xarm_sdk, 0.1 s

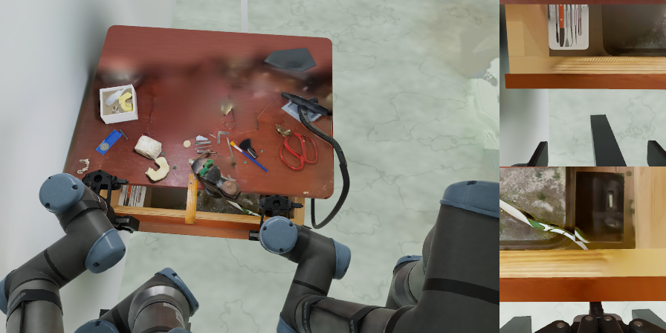R 286 -46 -49, 18 0 -98, -5 -100 0, 0. L 278 367 41, 0 0 -100, -3 -100 0, 88. Camera 74 8 1012, 37 1 -93, 3 -100 0
right.set_servo_cartesian([286.4, -46.2, -49.4, -179.7, -10.2, -2.8])
right.set_gripper_position(2)
left.set_servo_cartesian([277.6, 366.9, 40.5, -180.0, 0.0, -1.9])
left.set_gripper_position(850)

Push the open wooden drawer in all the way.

right.set_servo_cartesian([289.4, -46.8, -49.4, -179.8, -10.2, -2.8])
right.set_gripper_position(0)
left.set_servo_cartesian([277.4, 366.7, 40.4, -179.9, 0.0, -1.9])
